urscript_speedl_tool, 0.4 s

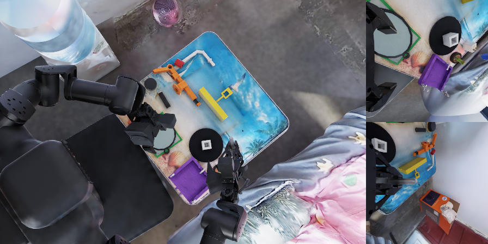R 183 1293 69, 15 49 86, 95 -30 0, 14. L -95 1423 85, 35 78 -52, -31 -43 -85, 105. Camera 1497, 0 99 12, 100 0 0

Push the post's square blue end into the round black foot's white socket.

speedl(in_tool([0.013, -0.014, -0.012, -0.04, 0.15, 0.11]), a=5) # right
rq_move(255) # right
speedl(in_tool([0.033, -0.011, 0.048, -0.15, -0.04, 0.08]), a=5) # left
rq_move(0) # left
